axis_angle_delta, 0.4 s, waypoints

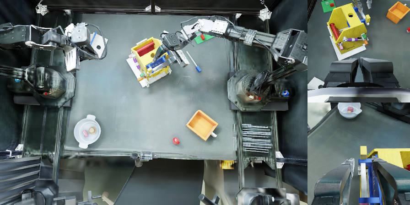R 44 -22 243, -48 72 -50, 83 55 0, 25. L 39 197 327, 8 -65 -76, -99 -13 1, 0. Camera -267 -11 1064, 19 0 -98, 2 -100 1

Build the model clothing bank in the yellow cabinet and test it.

right position: 0.6 -0.7 0.7; rotation: 0.22 0.34 -0.91 0.7; gripper: 2.5
left position: 0.0 0.0 0.0
